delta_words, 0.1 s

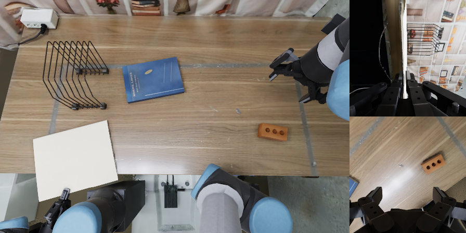R 294 454 196, 0 100 0, 75 0 -66, 85. L -398 750 -97, 26 0 97, 0 -100 0, 4. Camera 756, 0 97 26, 100 0 0

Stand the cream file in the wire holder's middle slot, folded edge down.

R right 0 L right 0 close 4
